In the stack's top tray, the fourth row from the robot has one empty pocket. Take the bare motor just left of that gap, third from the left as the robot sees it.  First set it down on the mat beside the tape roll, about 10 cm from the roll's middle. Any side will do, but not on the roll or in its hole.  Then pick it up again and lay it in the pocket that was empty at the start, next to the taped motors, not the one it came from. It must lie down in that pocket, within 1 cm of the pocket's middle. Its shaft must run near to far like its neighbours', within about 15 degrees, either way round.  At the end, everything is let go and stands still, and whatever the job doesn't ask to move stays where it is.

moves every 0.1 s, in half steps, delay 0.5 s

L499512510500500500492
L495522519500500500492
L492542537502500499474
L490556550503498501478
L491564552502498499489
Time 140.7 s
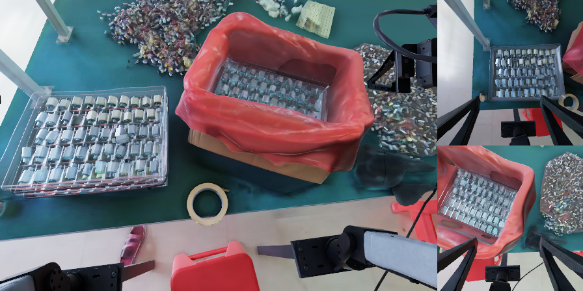C563 R585568315495588547599500510098 L410566293494588548600502509098

L493566551501498497476
L492564554502498499476
L493566555503498498488
L499550538
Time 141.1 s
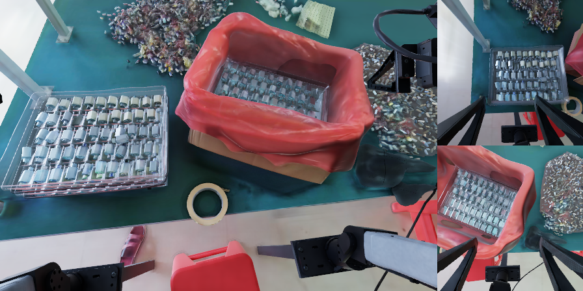C563 R585568315495588547599500510098 L409570297494587549600502509075

L500550535501500497486
L498552543504500500486
L499568552503500501493
L502558534
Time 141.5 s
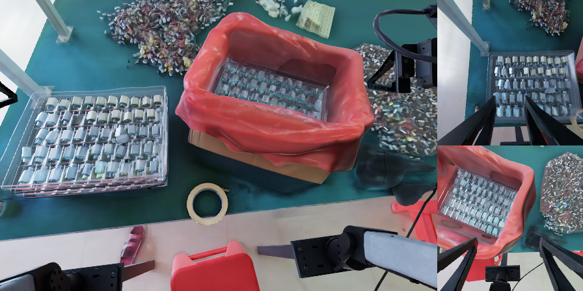C563 R585568315495588547599500510098 L406581306493586551599501511047

L505556527
L504550530502498499500
L506554529
L506552522
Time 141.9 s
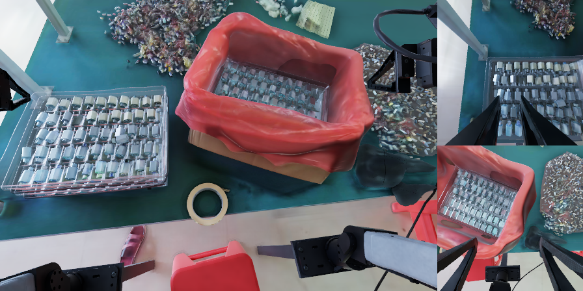C563 R585568315495588547599500510098 L404590313493584554599501511033

L508542516
L507532515
L507528512
L506524510
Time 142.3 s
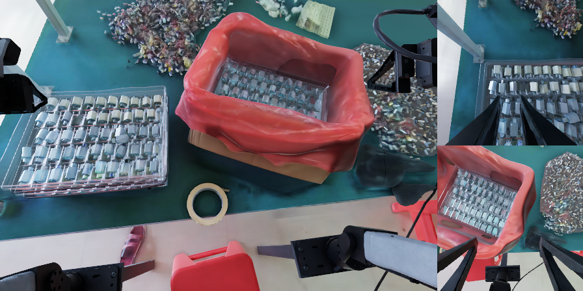C563 R585568315495588547599500510098 L404600319494584554599500511033

L508522509
L508520509
L507518508
L507518508
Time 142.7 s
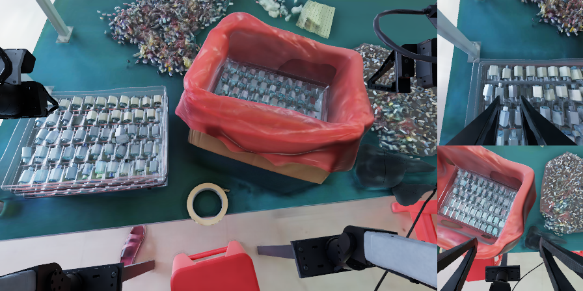C563 R585568315495588547599500510098 L405606321494584553599500512033

L507520508
L507516508
L508512505
L506506506
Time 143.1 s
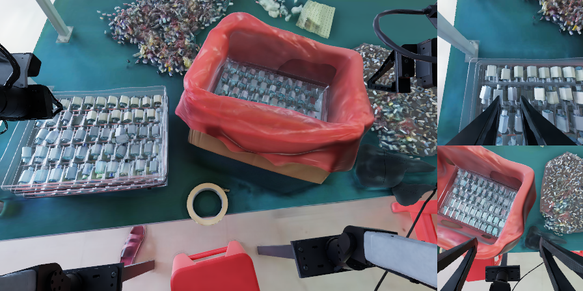C563 R585568315495588547599500510098 L405609322494585553599500512033

L506504506
L505504504
L503504505
L504504507
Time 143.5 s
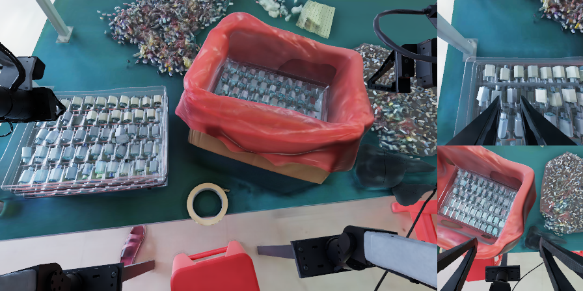C563 R585568315495588547599500510098 L405610322494585553599500512033

L504502507
L504502507
L504502507
L504502507
L504502507
L505502504
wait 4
L503506498
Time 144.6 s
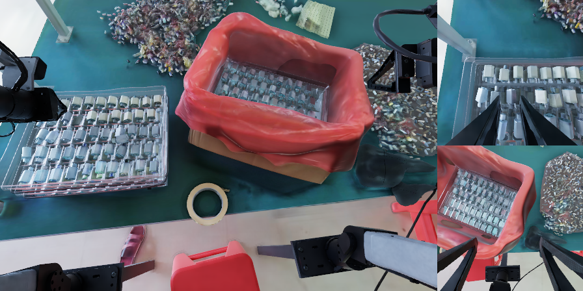C563 R585568315495588547599500510098 L406611323494585553599500512033

L504512495
L506512494
L504510495
L504510495
L504510495
L504510495
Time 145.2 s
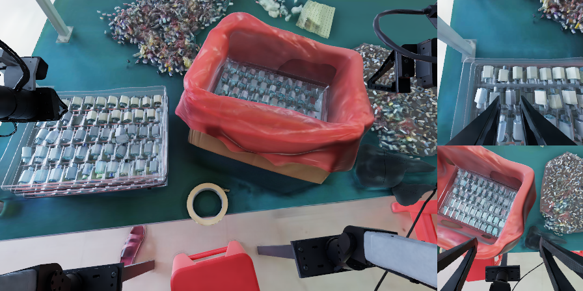C563 R585568315495588547599500510098 L406611323494585553599500512033

L502508499
L501510497
L501512497
L501514497
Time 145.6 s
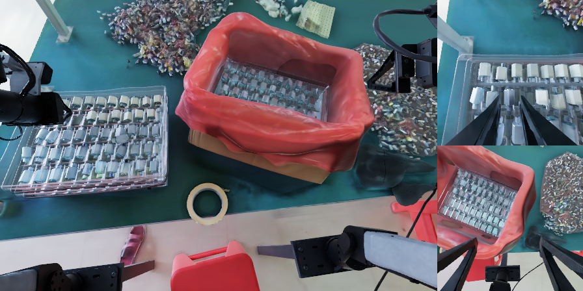C563 R585568315495588547599500510098 L407614322494585553599500512033

L500514500
L501516497
L501518497
L501516497
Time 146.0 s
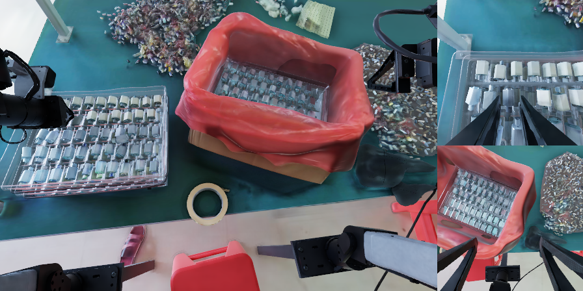C563 R585568315495588547599500510098 L407616322494585553599500512033

L499518498
L500500500500500500500
L500500500
hold
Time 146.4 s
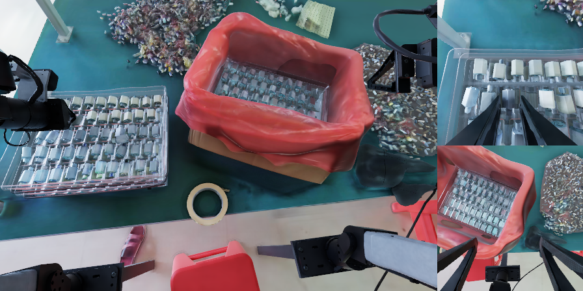C563 R585568315495588547599500510098 L407619322494584553599500512033

hold
L500500500500500500476
L500500500500500500476
L499500498500500500485
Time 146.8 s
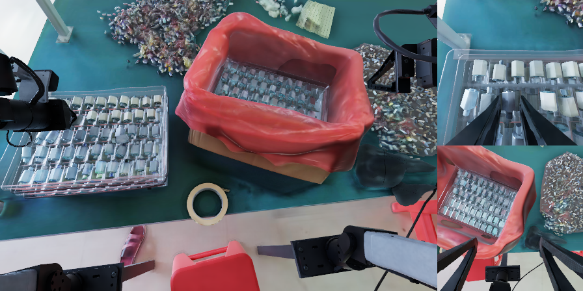C563 R585568315495588547599500510098 L407619322493583555599500512033

L496500498500500500486
L497500499500500500486
L496484498
L496468498
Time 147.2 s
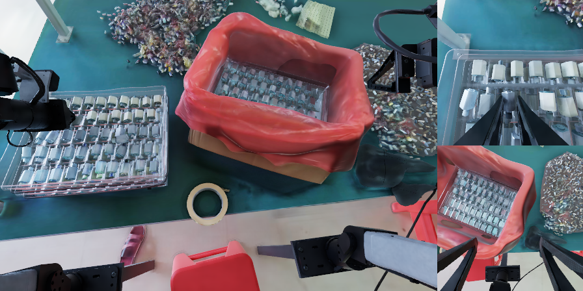C563 R585568315495588547599500510098 L407619322493583555599500512024

L511430487
L523392479
L542396468510500501490
L556408476520502502490
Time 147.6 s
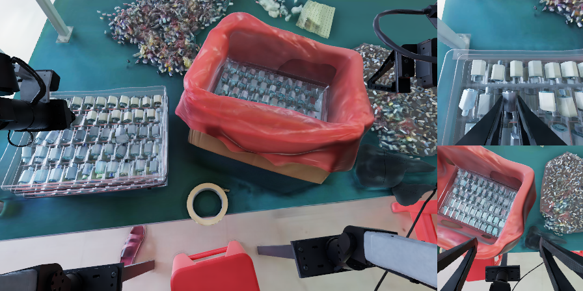C563 R585568315495588547599500510098 L408619322493583555599500512023

L561432466518500503490
L542460465510498501490
L542482456507498500490
L546490452507498500490
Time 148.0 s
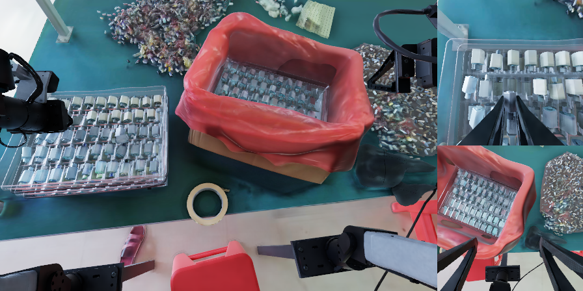C563 R585568315495588547599500510098 L412613317495587549599500511020

L561488442507500500490
L543482455509498499490
L540484457509496499490
L544488453508498502490
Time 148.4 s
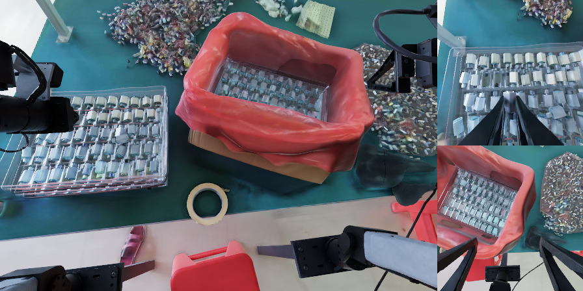C563 R585568315495588547599500510098 L421606313495584554600500508020

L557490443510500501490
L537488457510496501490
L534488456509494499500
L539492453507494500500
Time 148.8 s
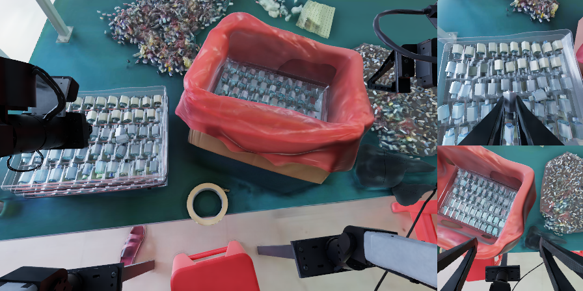C563 R585568315495588547599500510098 L431605305497583556600500505020

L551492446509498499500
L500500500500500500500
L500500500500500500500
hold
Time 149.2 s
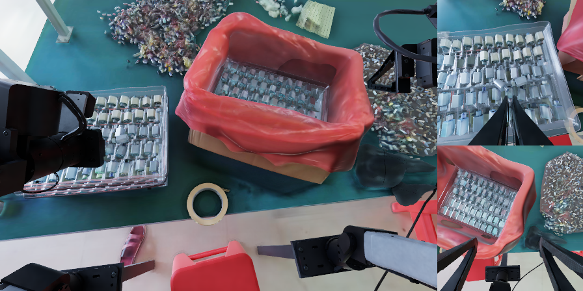C563 R585568315495588547599500510098 L441605297499581559600501501009

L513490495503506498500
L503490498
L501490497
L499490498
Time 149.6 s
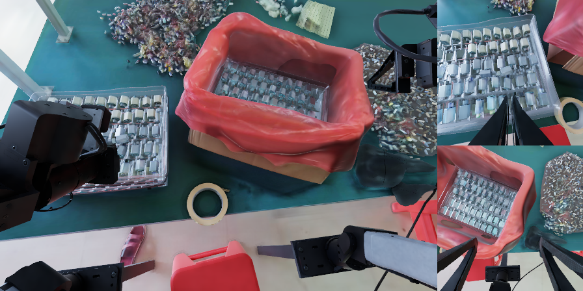C563 R585568315495588547599500510098 L447606292500581559600501499009

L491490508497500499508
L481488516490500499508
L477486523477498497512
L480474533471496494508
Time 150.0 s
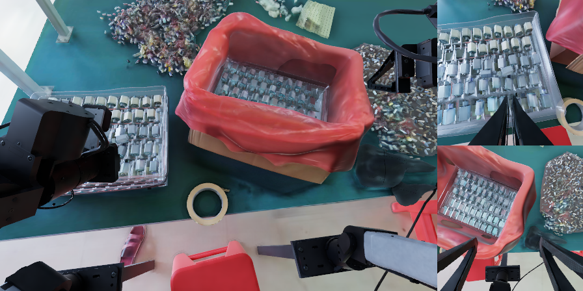C563 R585568315495588547599500510098 L448606292500581558600501498009

L487470536469496491511
L490472534468496489507
L489474532468496489508
L489474532468496489505
L488476535468496489500
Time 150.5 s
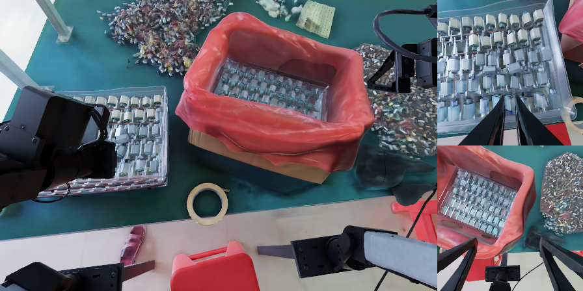C563 R585568315495588547599500510098 L444608293496588548600503502021

L485478537468496489500
L483484538477496488500
L484490535487498489500
L487490529495500491500
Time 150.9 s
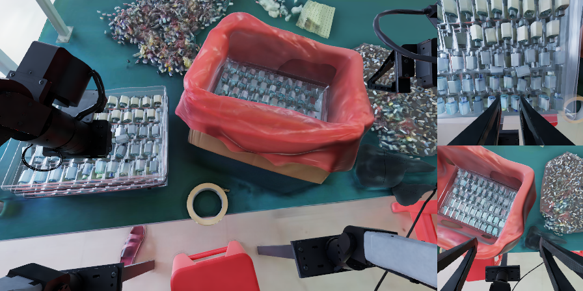C563 R585568315495588547599500510098 L441607296495597524600504507032

L488490523496502493500
L491486520499502494500
L491488517501502495500
L493490516504502495500
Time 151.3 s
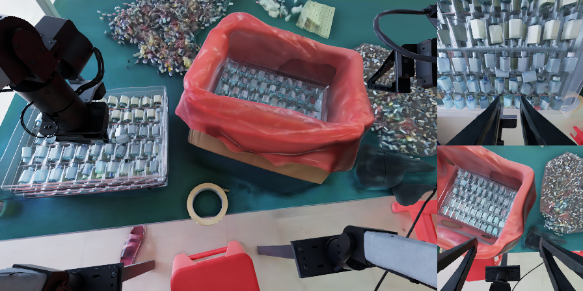C563 R585568315495588547599500510098 L438607300496600503599503511033

L494492513506500494500
L493494511504500495500
L493496511503500493500
L495500510503500493500
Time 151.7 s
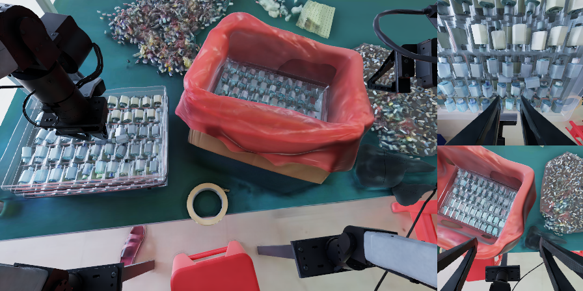C563 R585568315495588547599500510098 L436608303497600498599503511033

L495500510504502495500
L495498508
L495498503
L494498501
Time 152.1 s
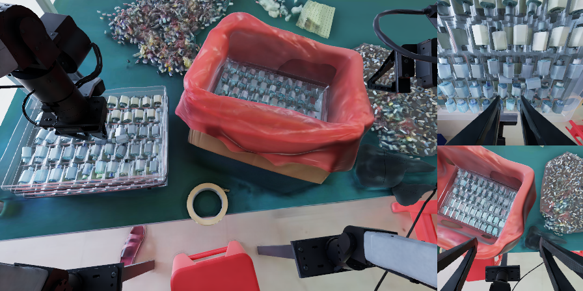C563 R585568315495588547599500510098 L436608303497600498599503511033

L496498500
L496498500
L494498501
L494498501
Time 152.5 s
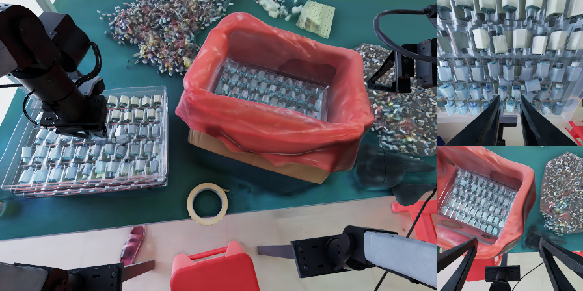C563 R585568315495588547599500510098 L436609304498600499599502511033

L496498500
L494498501
L494498501
L494498501
L496498500
L497498502
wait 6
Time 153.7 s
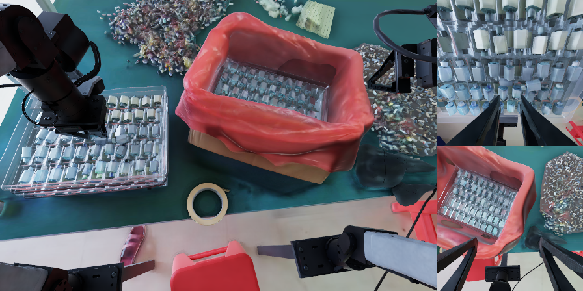C563 R585568315495588547599500510098 L435609304498600499599502511033

hold
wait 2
L494502501
L490506503
L488510503
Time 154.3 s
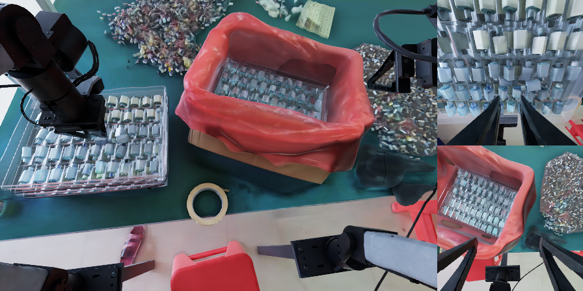C563 R585568315495588547599500510098 L435609304499600499599501510033

L488516500
L492514498
L495516496
L496520498
L498518497
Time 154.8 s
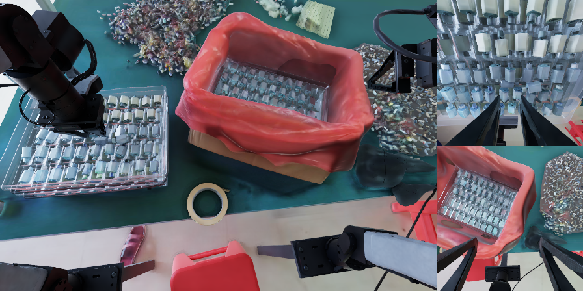C563 R585568315495588547599500510098 L434609305500600501599500511033

L498518497
L498520497
L500520496
L500522496
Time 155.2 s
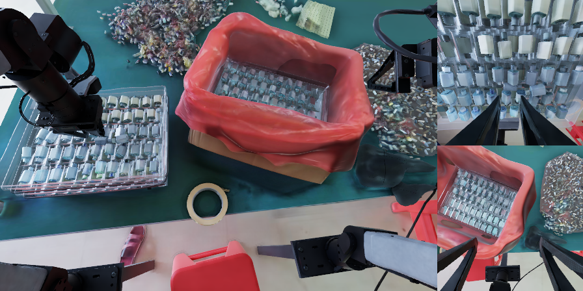C563 R585568315495588547599500510098 L433611305500600501599500511033

L500524496
L500522496
L499522494494500501500
L500522496
